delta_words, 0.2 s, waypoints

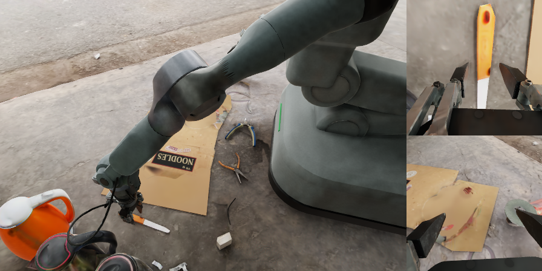R 120 637 1102, -81 58 -2, -4 -3 100, 101. L -244 852 396, -1 100 0, 35 0 94, 46. Camera 869, 0 73 68, 100 1 0

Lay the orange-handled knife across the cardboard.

L right 2 down 6 tipleft 1 open 1
